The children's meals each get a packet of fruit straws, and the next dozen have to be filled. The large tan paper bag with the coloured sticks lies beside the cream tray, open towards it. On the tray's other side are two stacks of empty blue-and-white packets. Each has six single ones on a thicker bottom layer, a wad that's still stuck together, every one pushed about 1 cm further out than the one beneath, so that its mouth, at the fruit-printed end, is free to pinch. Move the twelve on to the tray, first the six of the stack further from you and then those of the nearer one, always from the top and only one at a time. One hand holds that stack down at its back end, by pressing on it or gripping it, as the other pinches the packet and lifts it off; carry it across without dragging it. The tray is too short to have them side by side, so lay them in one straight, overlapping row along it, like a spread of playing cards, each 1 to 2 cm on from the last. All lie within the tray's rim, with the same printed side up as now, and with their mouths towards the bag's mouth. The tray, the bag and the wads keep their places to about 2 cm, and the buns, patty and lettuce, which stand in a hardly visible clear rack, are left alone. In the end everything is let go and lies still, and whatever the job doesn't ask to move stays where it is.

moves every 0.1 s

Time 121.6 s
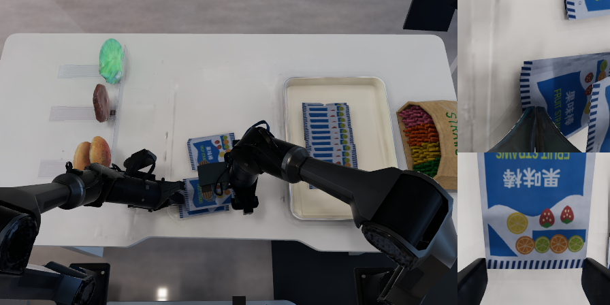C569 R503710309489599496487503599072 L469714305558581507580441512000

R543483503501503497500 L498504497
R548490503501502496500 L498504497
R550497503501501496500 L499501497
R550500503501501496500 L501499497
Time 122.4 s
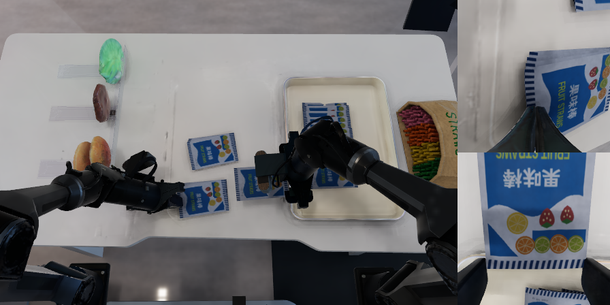C569 R533704311493600500495500600072 L469714303556583505581444515000

R546502506503501498500 L504480502
R546502505503501498500 L505476505503501499500
R546503505502501498500 L506466506504501498500
R546503504502501498500 L506457505503501498500
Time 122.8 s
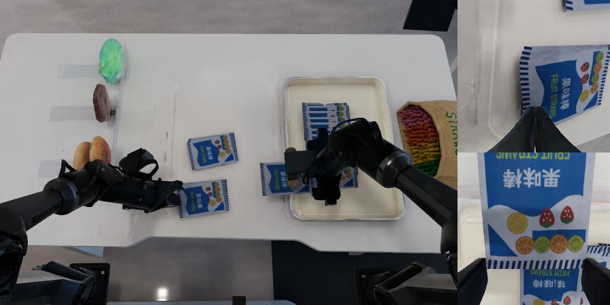C569 R547703313494600503498497600072 L468709303555584506582445515000

R546503504502501498500 L502450503503502497500
R545503504502501499500 L497448501502502498500
R532503502 L497460500502502498500
R530504501501501499500 L494468500
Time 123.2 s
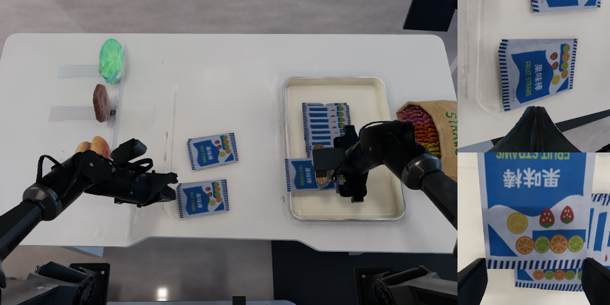C569 R560703315495600505499495600072 L467697303556583505582444514000

R532505501502501499500 L493472501
R533511501 L495477502502501498500
R528515501501501499500 L499482502502501499500
R522516500 L502487503503501499500
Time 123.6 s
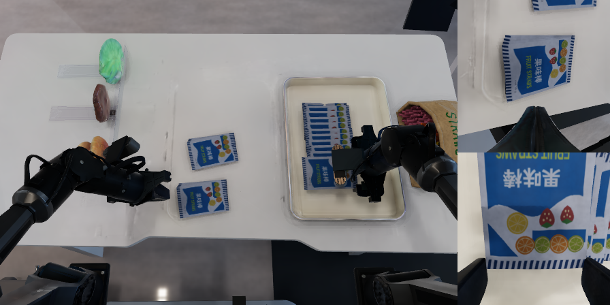C569 R569705316496600508501492600072 L465694302556583504582445515000

R515518499 L503488503503501499500
R510518497 L503488504504501498500
R507517496 L503488504504501498500
R505515496 L502490503503501499500
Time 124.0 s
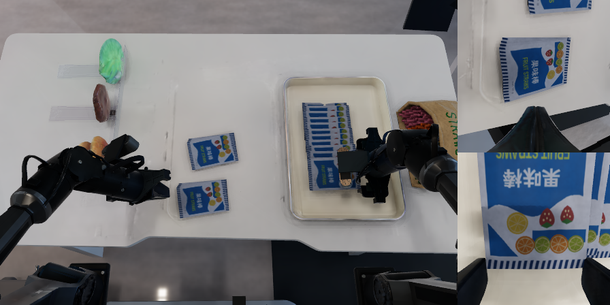C569 R572709316496600509501491600072 L465692303556583506581444514000

R504515496 L502493501
R503515496 L501497500
R503515496
R503514496
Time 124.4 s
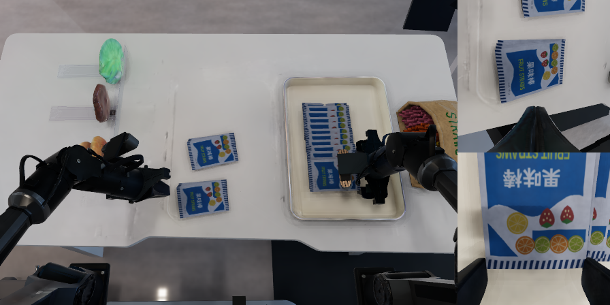C569 R573712317496600509501491600072 L465690304557582507581443513000

R502511495
R502508495
R501507495
R501506495
